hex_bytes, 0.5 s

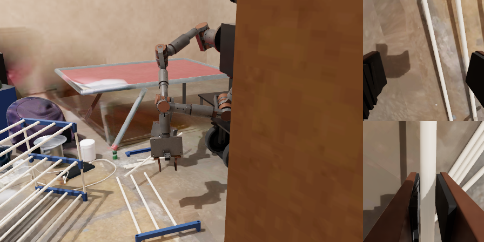R -125 837 1828, -23 97 -7, -85 -17 50, 12. L -63 744 1406, 6 97 -23, -99 4 -11, 63. Camera 958, 0 34 94, 100 0 0

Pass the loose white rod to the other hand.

A7A7BF60C7587AC1CAFFF30C7E79579628355F53B8
